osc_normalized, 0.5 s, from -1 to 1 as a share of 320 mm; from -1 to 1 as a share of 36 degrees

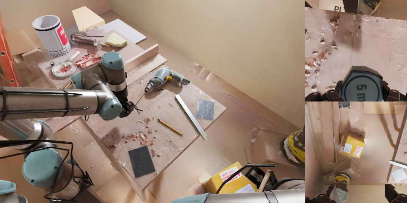R 375 -288 412, 47 0 -88, -1 100 -1, 88. L 381 311 86, 0 0 -100, -12 99 0, 67. Camera 122 -180 852, 41 44 -79, 73 -68 0

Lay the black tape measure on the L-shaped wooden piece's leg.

[0.000, 0.000, 0.000, 0.000, 0.000, 0.000, -1.00, -0.020, 0.055, 0.002, 0.000, 0.002, -0.209, 0.37]
